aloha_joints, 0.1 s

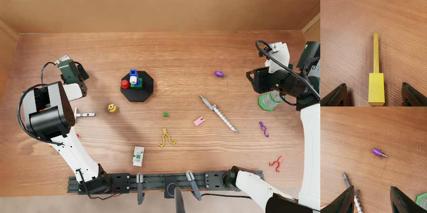R joints -14 76 78 -55 -19 -23, 342 -286 276, 64 16 -75, 24 -97 -1, 37. L joints 16 129 67 26 -13 -10, 512 449 18, 68 45 -57, 55 -83 1, 57. Camera 61 25 785, 32 0 -95, -2 -100 -1
[0.282, 2.255, 1.178, 0.446, -0.224, -0.171, 0.60, -0.247, 1.330, 1.358, -0.953, -0.330, -0.395, 0.39]

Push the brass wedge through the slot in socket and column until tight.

[0.282, 2.257, 1.173, 0.455, -0.219, -0.161, 0.18, -0.247, 1.330, 1.358, -0.953, -0.330, -0.395, 0.38]
